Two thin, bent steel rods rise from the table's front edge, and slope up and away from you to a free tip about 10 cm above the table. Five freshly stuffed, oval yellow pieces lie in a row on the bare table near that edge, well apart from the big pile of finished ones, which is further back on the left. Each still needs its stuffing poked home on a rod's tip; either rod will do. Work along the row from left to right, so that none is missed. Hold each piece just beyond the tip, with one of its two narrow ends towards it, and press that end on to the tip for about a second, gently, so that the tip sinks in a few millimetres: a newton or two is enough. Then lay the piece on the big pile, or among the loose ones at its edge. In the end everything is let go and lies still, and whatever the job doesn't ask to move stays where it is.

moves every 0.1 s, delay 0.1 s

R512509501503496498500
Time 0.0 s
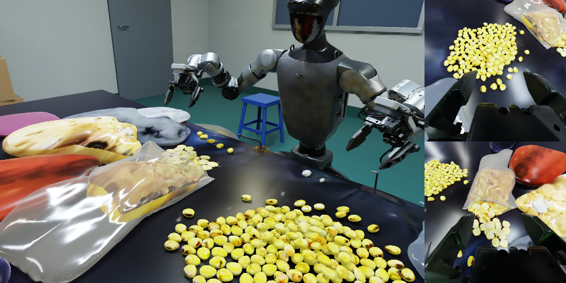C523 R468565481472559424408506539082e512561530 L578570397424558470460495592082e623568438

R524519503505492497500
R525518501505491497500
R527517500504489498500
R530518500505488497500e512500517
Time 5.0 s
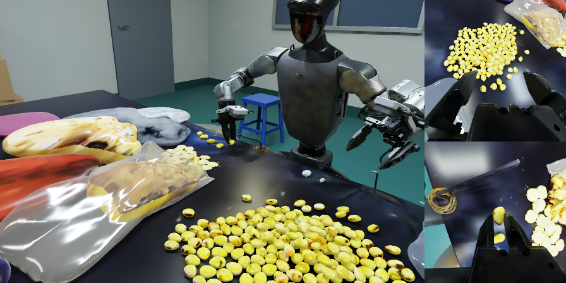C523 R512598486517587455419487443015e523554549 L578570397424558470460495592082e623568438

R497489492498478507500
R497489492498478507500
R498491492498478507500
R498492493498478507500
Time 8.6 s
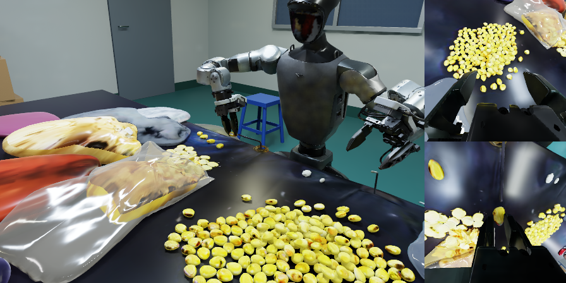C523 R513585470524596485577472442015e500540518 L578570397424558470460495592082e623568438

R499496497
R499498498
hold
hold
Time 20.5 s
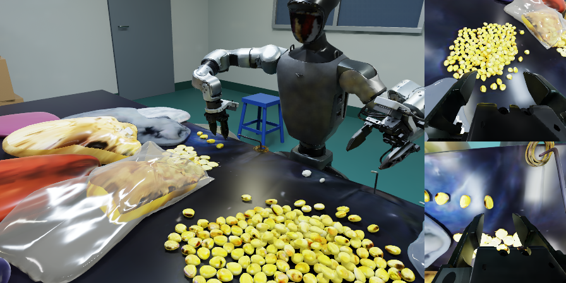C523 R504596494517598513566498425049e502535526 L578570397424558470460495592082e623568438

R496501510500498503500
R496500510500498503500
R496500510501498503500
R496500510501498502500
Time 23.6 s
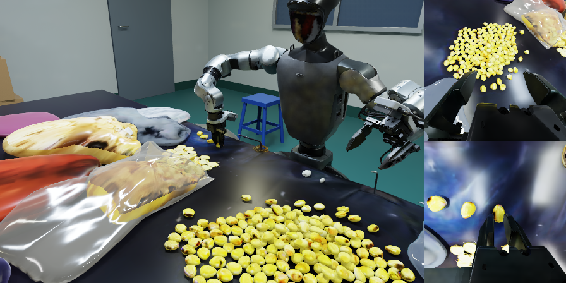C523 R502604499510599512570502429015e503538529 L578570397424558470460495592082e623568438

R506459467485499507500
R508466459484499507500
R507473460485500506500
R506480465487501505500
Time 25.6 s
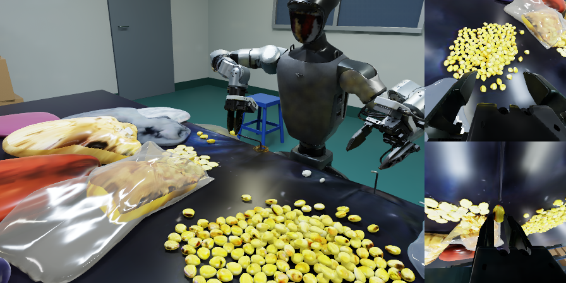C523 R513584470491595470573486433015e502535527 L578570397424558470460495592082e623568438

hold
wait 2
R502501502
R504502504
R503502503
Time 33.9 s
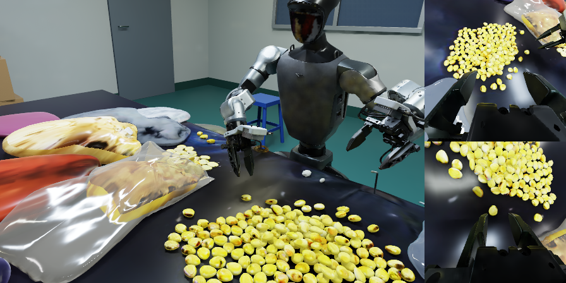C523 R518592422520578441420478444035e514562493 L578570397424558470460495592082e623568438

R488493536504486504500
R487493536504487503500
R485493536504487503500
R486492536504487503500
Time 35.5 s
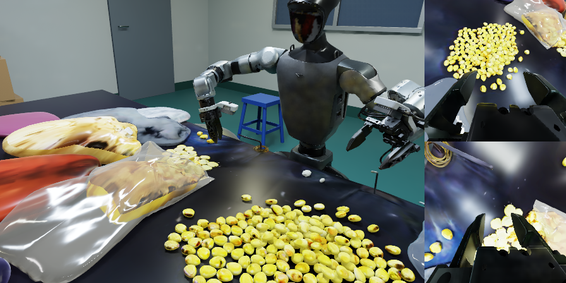C523 R501592478528594483477489403045e504543530 L578570397424558470460495592082e623568438

R489503539504488505500
R491504539504489504505
R489504540504489506505
R488503538504489506500
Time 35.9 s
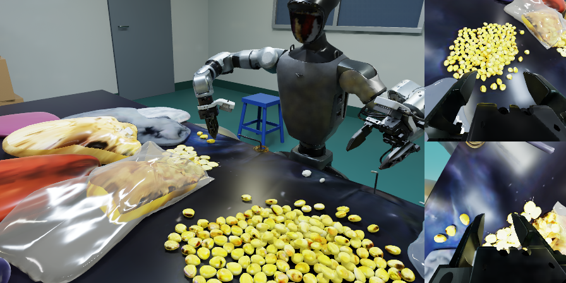C523 R499594491527596492492494401048e506538535 L578570397424558470460495592082e623568438

R489501526502493505500
R489500521502495505500
R489500521502496505500
R489500521502496505500
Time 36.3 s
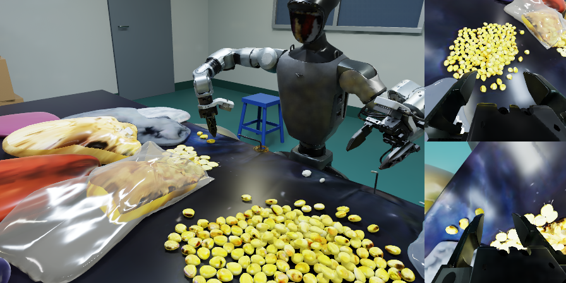C523 R498596501524597499504498400049e507535538 L578570397424558470460495592082e623568438

R489498517502497504500
R489498514501498504500
R489498512501499504500
R490498513502499504500
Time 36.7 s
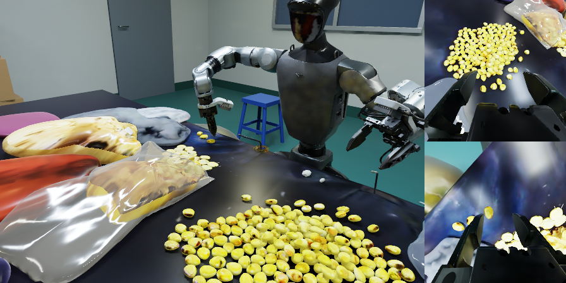C523 R497597506522597502510500401049e508534539 L578570397424558470460495592082e623568438

R490497512501500504500
R490497512501500504500
R490497511501500504500
R490497507501501503500
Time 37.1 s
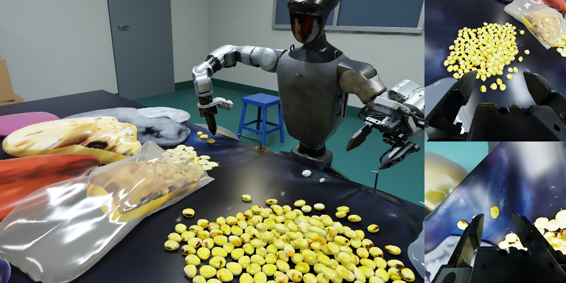C523 R497598508521598503513501401049e508533539 L578570397424558470460495592082e623568438

R491496505501502503500
R491496503501502503500
R492497502500502503500
R492497503500502503500
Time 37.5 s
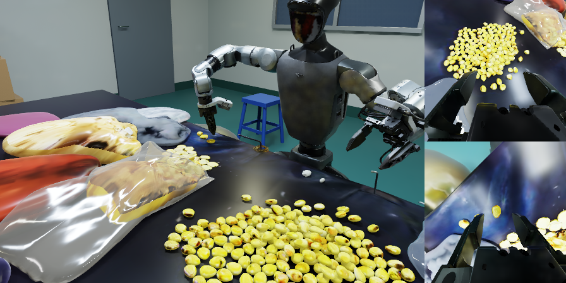C523 R496598509520598504514501401049e508532539 L578570397424558470460495592082e623568438

R492497502500503502500
R494497502
R496498501
hold
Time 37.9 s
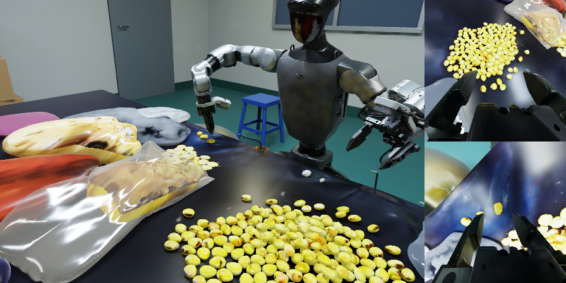C523 R495597509519598504512502401049e508532539 L578570397424558470460495592082e623568438

hold
hold
hold
R500510500500498497500
R500521500501496494500
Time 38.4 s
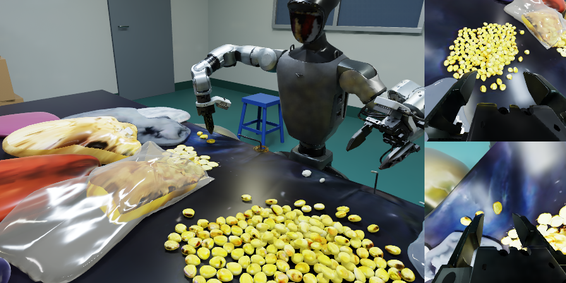C523 R494597509520598503512501401049e508534538 L578570397424558470460495592082e623568438

R500526501502496493493
R499524506503497494493
R499519506503498497491
R501516504502499499494
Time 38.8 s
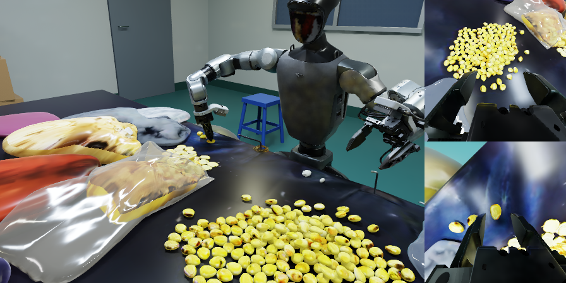C523 R494605508526596504515500401042e506541535 L578570397424558470460495592082e623568438

R501510503502499500471
R501505502501499500473
R500503501501500500485
hold
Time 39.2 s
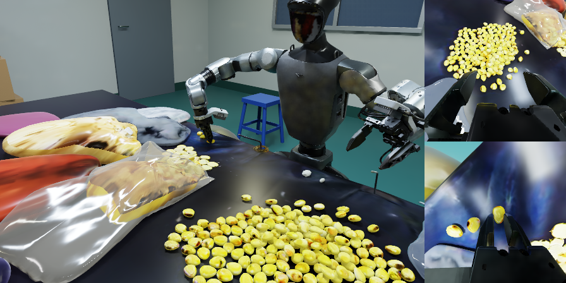C523 R494608509527596506515502401014e506543534 L578570397424558470460495592082e623568438

hold
hold
R502485496498495502500
R502468493495491504500
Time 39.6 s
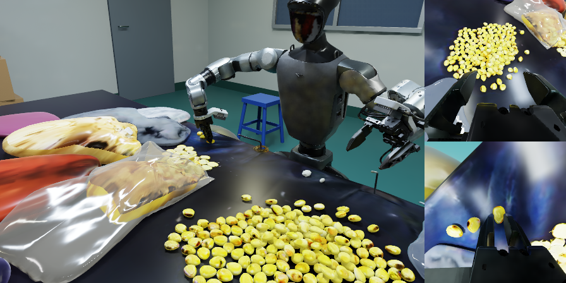C523 R494607509526596506516502401014e506542535 L578570397424558470460495592082e623568438

R507460477491487507500
R512464461489484508500
R515473455489484509500
R513479457490485509500
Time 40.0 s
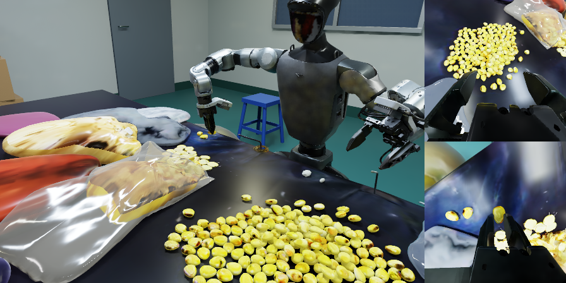C523 R497595500516599499534494406014e506536536 L578570397424558470460495592082e623568438

R510484464492488508500
R509484464492488508500
R510484464492488508500
R510485466493489507500
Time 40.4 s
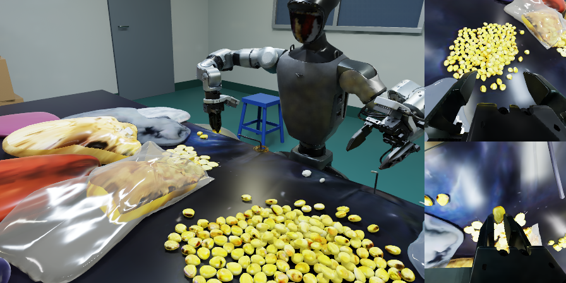C523 R500590489509599493547490413014e505536534 L578570397424558470460495592082e623568438

R510485466493489507500
R510485466493489507500
R511487469494489507500
R507493481496493505500
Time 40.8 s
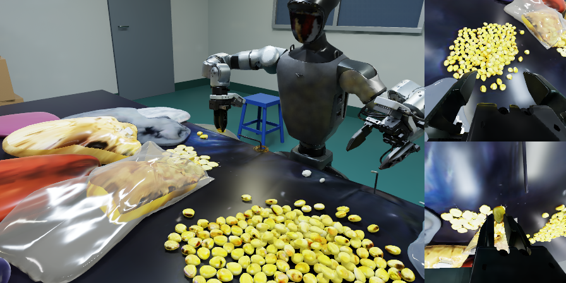C523 R505584475501599483562486423014e503538528 L578570397424558470460495592082e623568438

R509496487497494504500e497493493
R511498487496494504500e497492494
R514499487496493504500
R513501489497494503500
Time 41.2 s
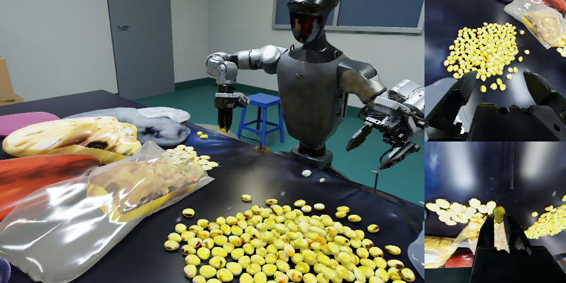C523 R508583471498598479568486428014e501538525 L578570397424558470460495592082e623568438

R510498490497495503500
R508498491497496503500
R505498494498498502500
R505500498e499493500
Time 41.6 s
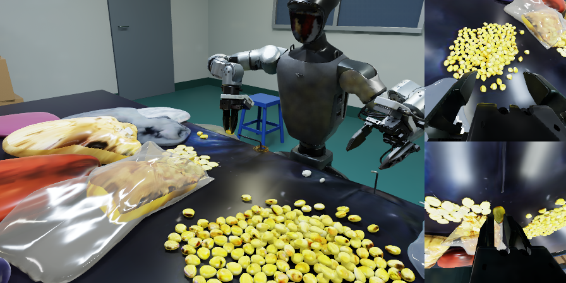C523 R511583468496597477572486432014e501538524 L578570397424558470460495592082e623568438

R505501501e500491502
R507503504
R507504503
R504501501
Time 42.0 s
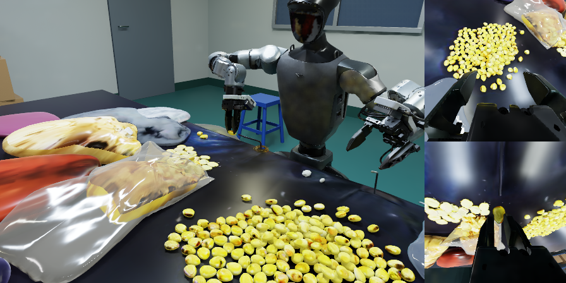C523 R512584469496597476572486432014e501536524 L578570397424558470460495592082e623568438

R501500500
hold
hold
R502500502
R504501504
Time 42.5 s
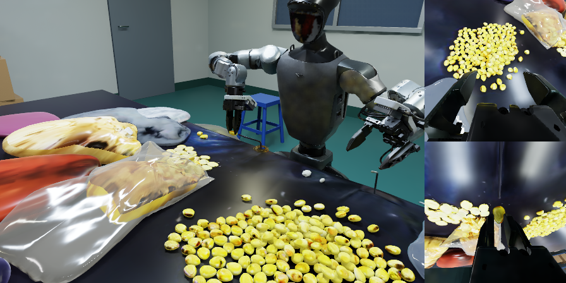C523 R513584470496597476572486432014e501536525 L578570397424558470460495592082e623568438

R503501503
R504501502
R504501502
R503501502
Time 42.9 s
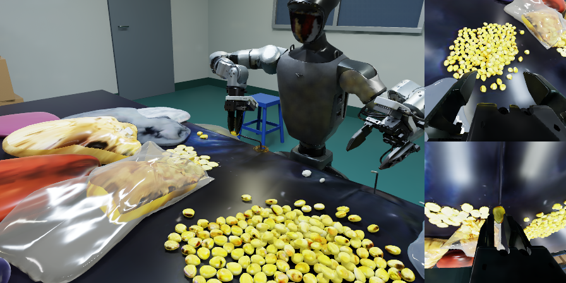C523 R515585472496597477572486432014e502536526 L578570397424558470460495592082e623568438

R503501502
R504502503
R503501502
R503501501
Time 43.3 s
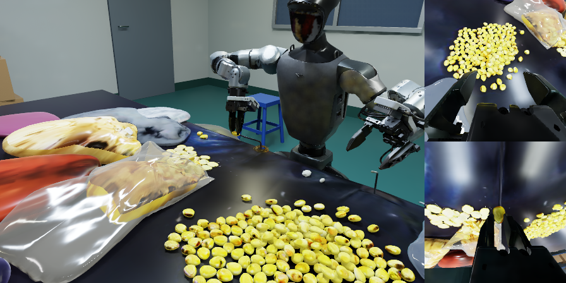C523 R515585472495597476571486431014e502537527 L578570397424558470460495592082e623568438

R503501501
R503501501
R503501501
R503501501
R503501501
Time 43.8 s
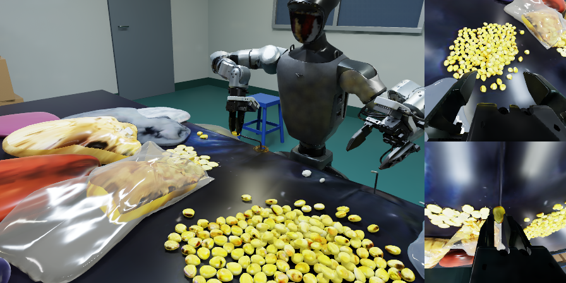C523 R515585472495597475571486431014e502537527 L578570397424558470460495592082e623568438

R502500501
R502500501
R502500501
R502501500
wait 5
R502501501
R502502501
R502502501
R502501501
R502501501
R502501501
R502501501
R502501501
R502501501
R502501501
R502501501
R502501501
R502501501
R502501501
R502501501
R502501501
R502501501
R496496491500503497500
R490492482499506494500
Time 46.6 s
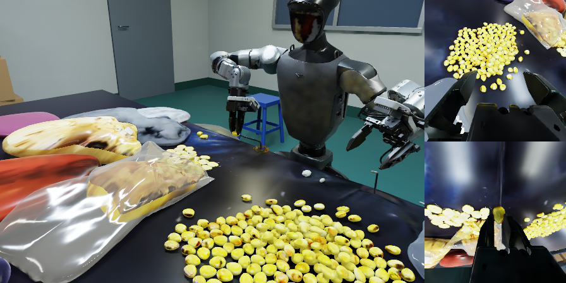C523 R515585472495597476571486431014e502537526 L578570397424558470460495592082e623568438

R492492472498513490500
R490494468498519491500
R498498466498522489500
R499500467498523489500
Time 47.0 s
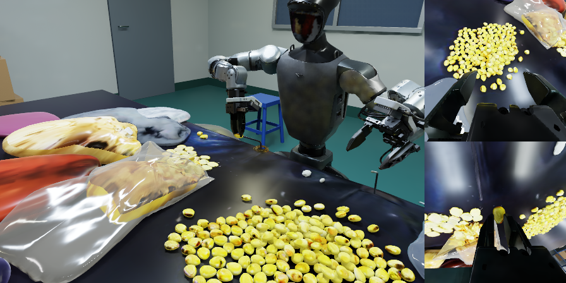C523 R518584462508596474559474423014e500541519 L578570397424558470460495592082e623568438

R501501467498523489500e498506477
R502500466498523489500e499505476
R502500465498523489500
R503502466498523489500
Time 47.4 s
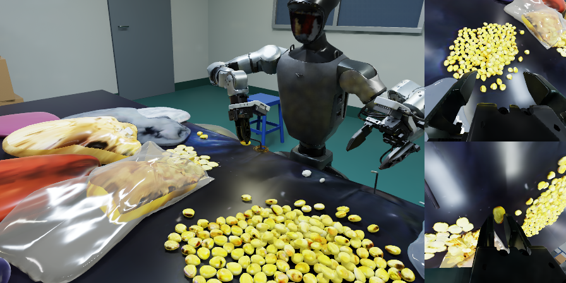C523 R523586451519594471535466413014e501545510 L578570397424558470460495592082e623568438

R503500465497523490500
R501499465497523490500
R501499464497523489500
R501499464497523489500
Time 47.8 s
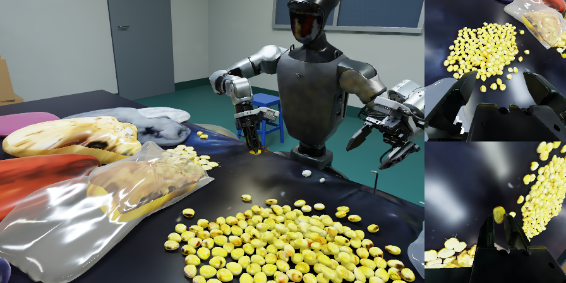C523 R529588440527589465508461408014e504551502 L578570397424558470460495592082e623568438

R501499464497523490500
R501498463497522490500
R500497463497522489500
R501496463496522489500
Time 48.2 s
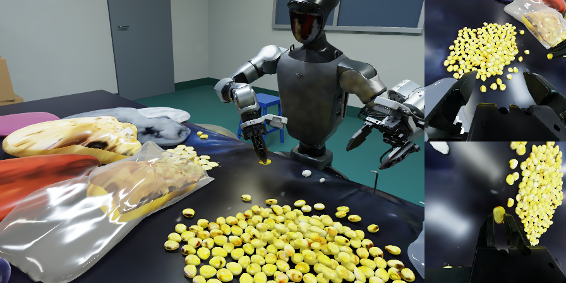C523 R534590430532585458484461409014e508555495 L578570397424558470460495592082e623568438

R501497463497522489500
R500498464497523489500
R500498464498523489500
R500498464497523489500
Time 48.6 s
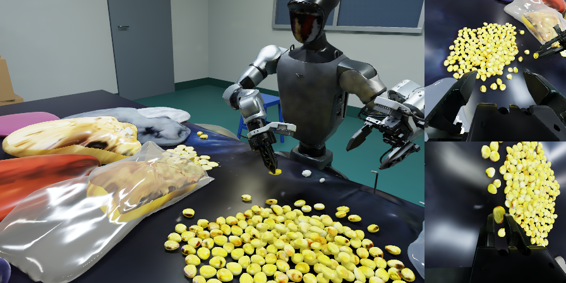C523 R539591417535577447454465418014e516559486 L578570397424558470460495592082e623568438

R500501465498522489500
R499502466498522489500
R497506470498521490500
R498507474498517492500
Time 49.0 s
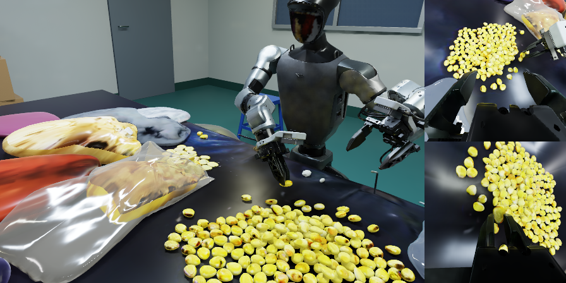C523 R543593407534571439434472430014e524560480 L578570397424558470460495592082e623568438

R496508480499514494500
R494504488499509497500
R495503490499506499500
R497502491498504500500
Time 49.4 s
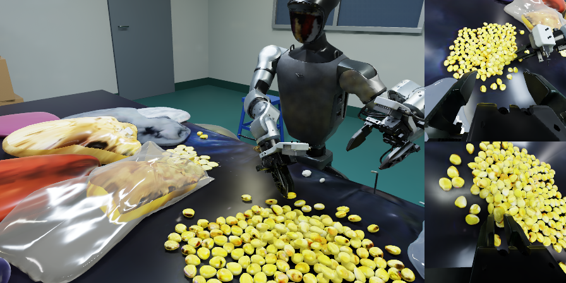C523 R544596401531567433421479442014e530560477 L578570397424558470460495592082e623568438

R499504492499503500500
R498502492499503500500
R499502492
R498502493499502500500
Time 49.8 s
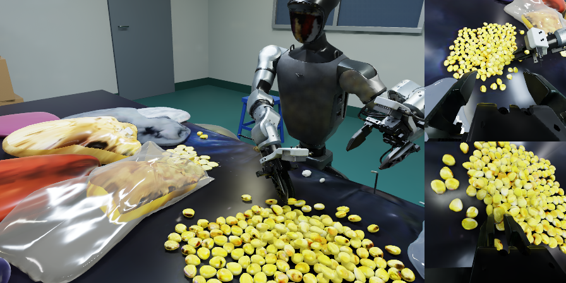C523 R544599399530567432418481446014e533560476 L578570397424558470460495592082e623568438

R499502493499502500500
R499500494
R499498495
R497497497
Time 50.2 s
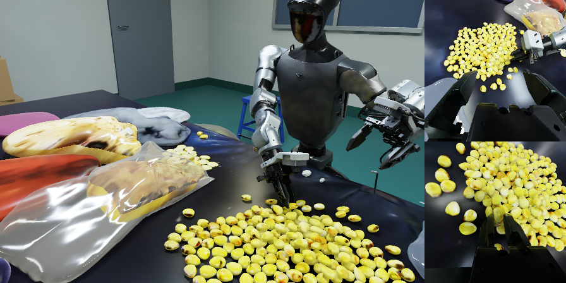C523 R545601397530565431416483448014e534558474 L578570397424558470460495592082e623568438

R498496498
R498496498
R498495498
R498496499
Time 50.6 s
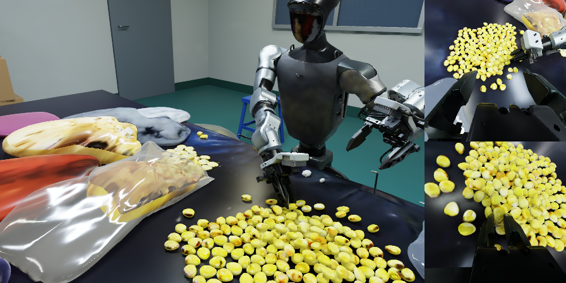C523 R544601397530565430417482448014e534558474 L578570397424558470460495592082e623568438

hold
R499498499
hold
hold
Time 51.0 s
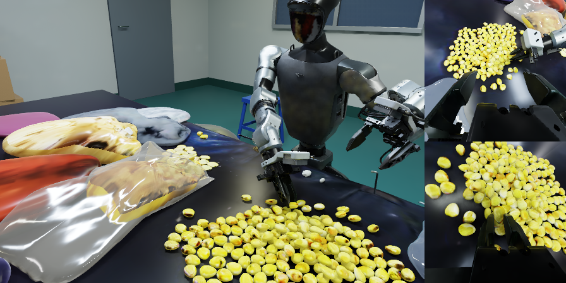C523 R544600397529566431417481447014e534558474 L578570397424558470460495592082e623568438

hold
hold
hold
R500500500500500500519
R500500500500500500519
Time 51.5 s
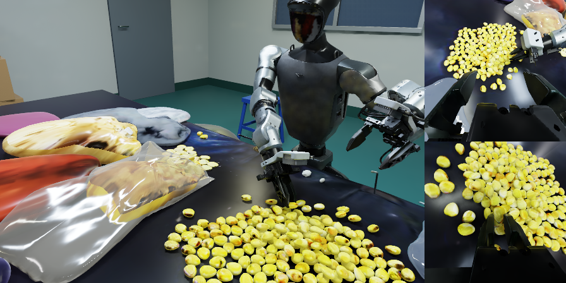C523 R544600397529566431417481447021e534557474 L578570397424558470460495592082e623568438

R500499500500500500514
R500498500
R494486513501498501500
R487474526503496502500
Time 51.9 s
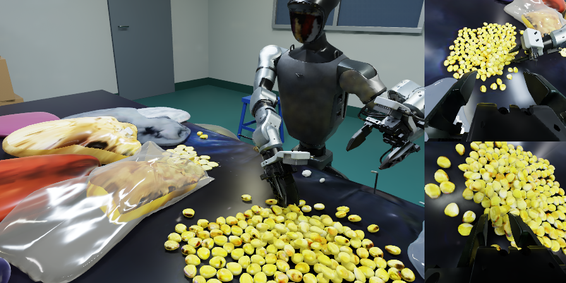C523 R543599398529566431417481447035e532559476 L578570397424558470460495592082e623568438

R484472534503494504500
R489480535504493503500
R487488535505493503500
R491492524504495501500
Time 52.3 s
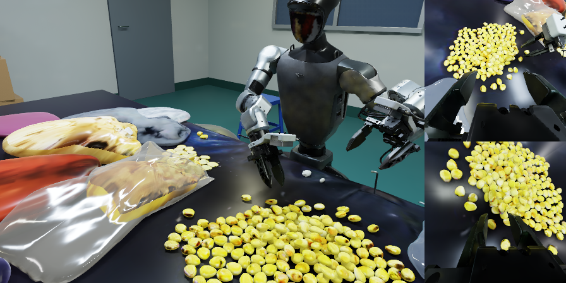C523 R536593409530571436422480441035e523562482 L578570397424558470460495592082e623568438

R488495525504496501500
R485497529504496501500
R480496535504495502500
R487496524503496501500
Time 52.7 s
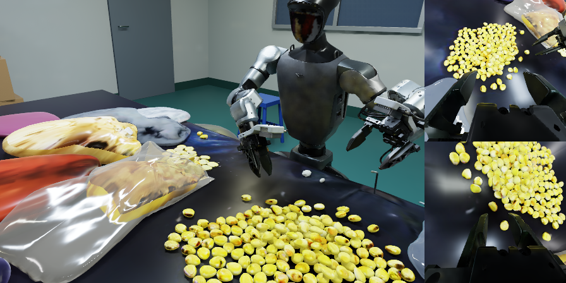C523 R530591418530575442426480436035e516561489 L578570397424558470460495592082e623568438

R489496524503495500500
R485496527503495501500
R478496534504495502500
R488495522502496501500
